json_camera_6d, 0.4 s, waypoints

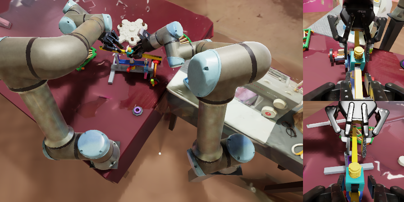R -109 -272 1048, -72 15 68, 24 -86 45, 45. L -176 -293 1044, 71 50 50, -25 84 -48, 28. Camera 975, -1 -47 -88
{"right": {"position": [-0.109, -0.272, 1.048], "rotation": [-0.649, -0.486, -0.584, 0.243, -0.861, 0.447], "gripper": 0.045}, "left": {"position": [-0.176, -0.293, 1.044], "rotation": [0.664, -0.216, -0.716, -0.248, 0.840, -0.483], "gripper": 0.028}}

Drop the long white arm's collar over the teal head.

{"right": {"position": [-0.057, -0.261, 1.038], "rotation": [-0.650, -0.487, -0.584, 0.243, -0.861, 0.447], "gripper": 0.045}, "left": {"position": [-0.206, -0.314, 1.023], "rotation": [0.664, -0.213, -0.716, -0.248, 0.841, -0.480], "gripper": 0.029}}
